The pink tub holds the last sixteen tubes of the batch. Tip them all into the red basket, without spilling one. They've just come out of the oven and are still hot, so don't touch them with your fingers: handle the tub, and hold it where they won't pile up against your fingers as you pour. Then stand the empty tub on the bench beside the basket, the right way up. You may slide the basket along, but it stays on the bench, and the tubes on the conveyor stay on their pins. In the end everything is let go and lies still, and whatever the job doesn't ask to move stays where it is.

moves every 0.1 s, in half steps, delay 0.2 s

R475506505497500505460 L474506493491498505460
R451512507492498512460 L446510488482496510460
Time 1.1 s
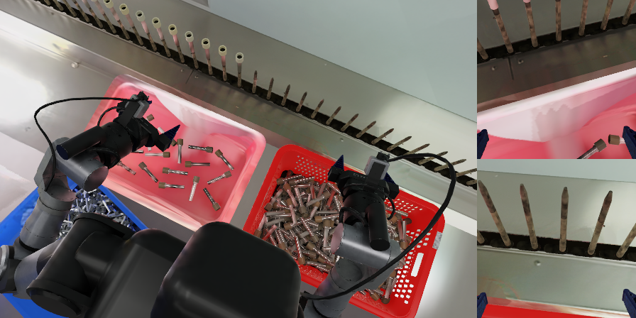C578 R580729291525558578595499470103e543724192 L448729325554558561575501434103e381703228

R435510512490496513460e518496516 L429512489479492512460
R438510512492498512464e529494513 L427514487479492512470
R446510510492498509477 L439512488480494511483
R445514509490498510491 L437512490480494511494
R438514509490498513500e515494521 L433514488479494512500
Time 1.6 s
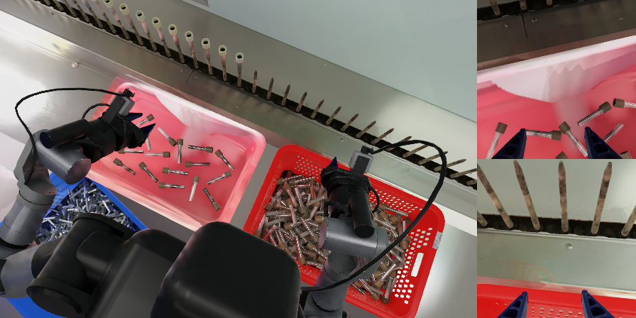C578 R567732293518566573595507471038e545723195 L435732322546572553578496437044e375696230

R445512509492498512500e529492513 L437512490482494510500
R448516509491498508500 L439512488482494510500
R439520508490498510500 L432516486479494512500
R442516509492498509500e511494520 L439514488480494511500
R445518506491500508500e522490521 L439516488480494511500
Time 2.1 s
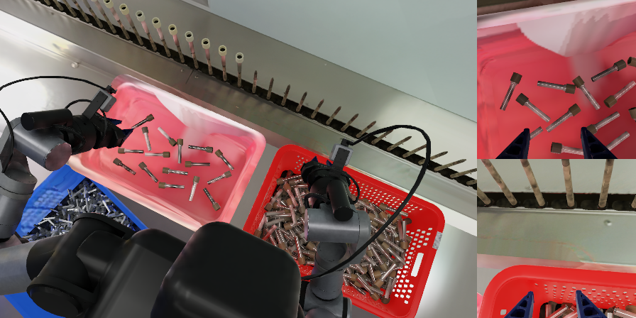C578 R553736295510573567594514470034e547722201 L419736318536584540581493442040e370688233

R441522507488500507500 L435520486478494511500
R445520506491500508500 L440518487482494510500
R445520506491500508500e505492525 L440520487482494510500
R441526504488502507500e513488531 L436524485478494511500
R447522505488500505500 L442522486479494509500
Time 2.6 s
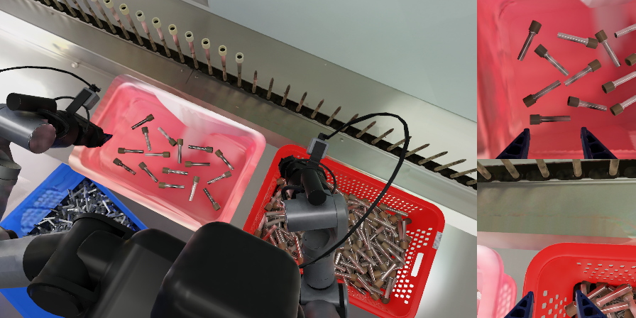C578 R538741296504579561593519468034e545721207 L403740315526593526585491448040e367681237

R446524503487502503500 L445524486482494510500
R446526503487504503500e494488536 L445526486482496510500
R449526503487502503500e506484536 L449526488482496510500
R476516502492500499500 L469514494488496505500
R477512501493500501500 L476512493493498504500
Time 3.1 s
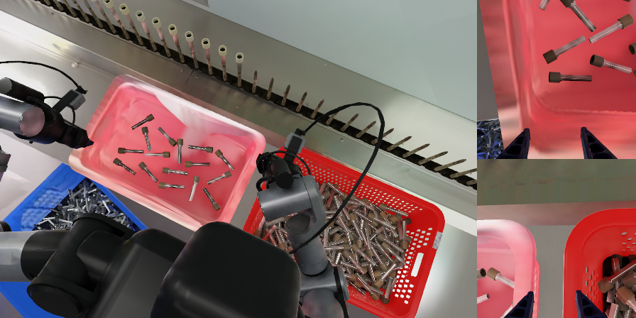C578 R524747297502586551591520463034e545718214 L388746311516598510588490453040e366676243

R473514502491502502500e510486525 L475514492491498505500
R474514503493502501500e518482529 L474516493491498505500
R487510503495500497500 L479512497493498504500
R486510499494500499500 L483510496494498502500
R486508501 L487506497497500503500
